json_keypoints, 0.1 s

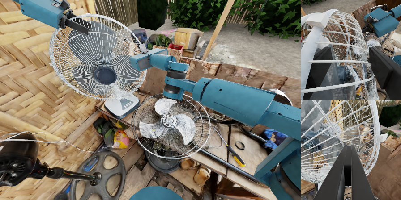R 764 146 481, 76 59 -28, 62 -78 1, 0. L 732 340 621, 30 -76 -58, -94 -32 -7, 52. Camera 270 4 727, 64 14 -76, 13 -99 -7
{"right": {"points": [673.6, 74.7, 513.9, 758.1, 153.8, 480.6, 770.5, 138.1, 480.8]}, "left": {"points": [695.4, 431.1, 690.7, 697.5, 328.8, 618.3, 765.7, 352.0, 623.6]}}

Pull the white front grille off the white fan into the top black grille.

{"right": {"points": [672.7, 74.7, 513.8, 756.6, 154.4, 480.5, 769.1, 138.8, 480.6]}, "left": {"points": [692.9, 430.6, 689.9, 712.7, 333.7, 619.8, 743.9, 344.3, 621.8]}}
